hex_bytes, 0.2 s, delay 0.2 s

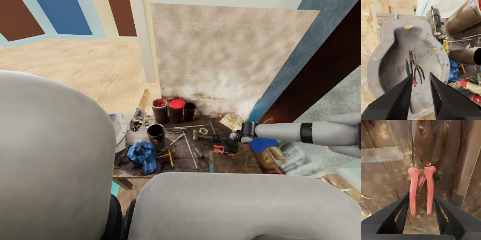R 293 601 324, -9 100 2, 20 0 98, 52. L -436 408 363, 30 88 36, 95 -28 -12, 36. Base. Camera 614, 2 73 69, 100 -3 0

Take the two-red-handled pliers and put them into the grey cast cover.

83E7B871B82F8367F1E1282C8FF8127F180780C96E800800800
